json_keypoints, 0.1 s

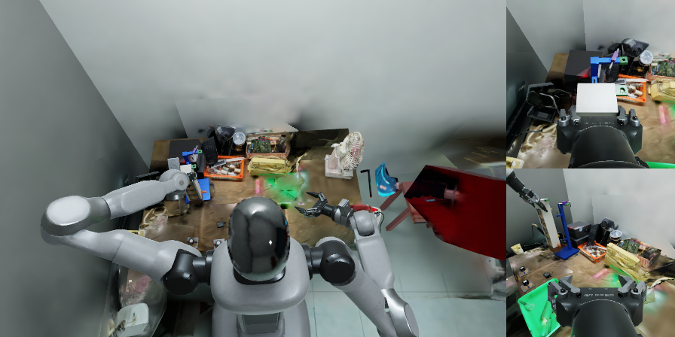R 345 -212 244, 59 69 -43, 73 -68 -10, 92. L 467 293 312, 56 5 -83, 8 -100 0, 65. Camera -193 9 1502, 49 -1 -87, -6 -100 -2
{"right": {"points": [274.4, -294.8, 294.9, 303.8, -173.8, 249.4, 385.5, -250.2, 238.0]}, "left": {"points": [400.2, 287.4, 411.8, 470.4, 250.4, 312.3, 463.7, 335.2, 312.4]}}

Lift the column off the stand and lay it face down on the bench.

{"right": {"points": [293.4, -275.8, 289.7, 309.1, -150.6, 249.4, 399.4, -216.2, 237.1]}, "left": {"points": [382.9, 284.1, 415.4, 451.9, 257.1, 318.5, 454.0, 301.0, 317.7]}}
